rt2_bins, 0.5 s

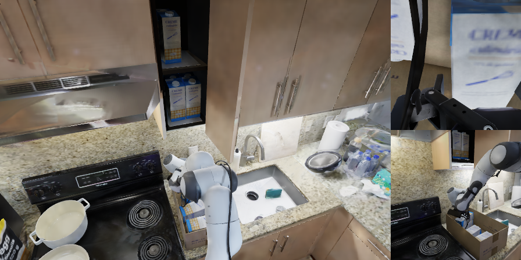R 710 -11 79, 15 -47 -87, 93 36 -4, 86. Camera -253 157 1198, 81 -15 -57, -18 -98 -1

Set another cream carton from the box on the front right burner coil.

0 128 128 128 128 128 128 1
